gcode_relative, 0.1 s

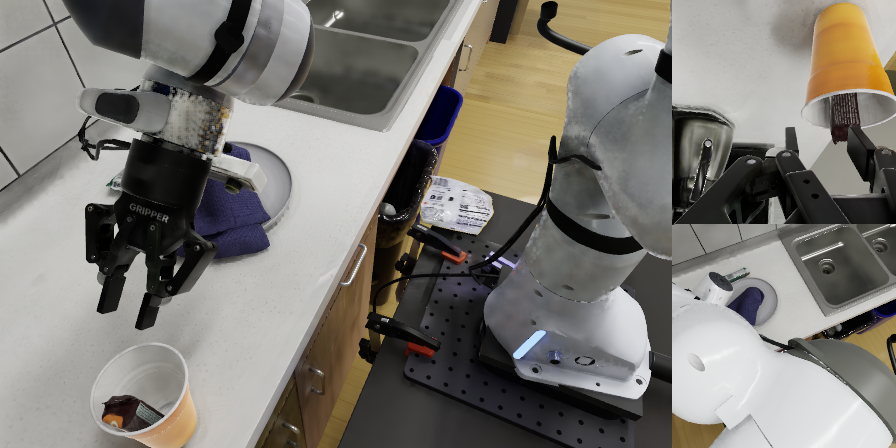R 413 294 245, 0 73 -68, -100 -4 -4, 42. Camera 129 420 625, 28 -61 -74, -91 -41 0

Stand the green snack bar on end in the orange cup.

G91 G1 X22.6 Y-17.5 Z2.2 A-5.8 B-0.1 C0.2 S43.1
